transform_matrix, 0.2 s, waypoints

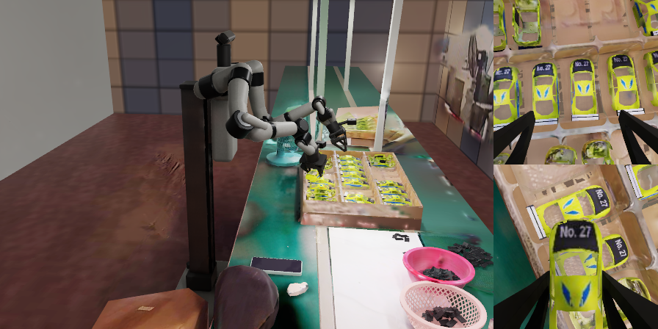R 441 -109 143, 16 40 -90, 93 -37 1, 50. L 577 161 184, 54 -5 -84, -8 -100 0, 89. Base. Camera 406 -1938 843, -13 93 -34, 99 14 0
right matrix: 0.327 0.931 0.162 0.441 0.840 -0.365 0.401 -0.109 0.432 0.005 -0.902 0.143; gripper: 0.050
left matrix: 0.834 -0.083 0.545 0.577 -0.067 -0.997 -0.048 0.161 0.547 0.004 -0.837 0.184; gripper: 0.089
base: 0.000 0.000 0.000

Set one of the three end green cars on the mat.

right matrix: 0.271 0.952 0.141 0.413 0.858 -0.305 0.413 -0.110 0.436 0.009 -0.900 0.146; gripper: 0.035
left matrix: 0.834 -0.083 0.545 0.577 -0.067 -0.997 -0.049 0.161 0.547 0.004 -0.837 0.185
